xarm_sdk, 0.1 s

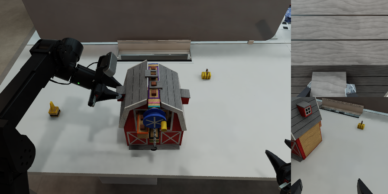R 240 -302 214, 84 44 -31, 46 -89 0, 60. L 430 105 214, 0 -83 -55, -100 -1 1, 34. Camera -1 -1 701, 64 4 -77, 2 -100 -3
right.set_servo_cartesian([239.7, -302.1, 214.3, -179.7, -71.7, 27.1])
right.set_gripper_position(579)
left.set_servo_cartesian([429.8, 104.5, 213.7, 179.2, -56.6, -89.0])
left.set_gripper_position(331)

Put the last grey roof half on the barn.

right.set_servo_cartesian([239.5, -302.0, 214.2, -179.8, -71.7, 27.2])
left.set_servo_cartesian([430.4, 106.5, 210.8, 180.1, -56.4, -89.7])
left.set_gripper_position(0)
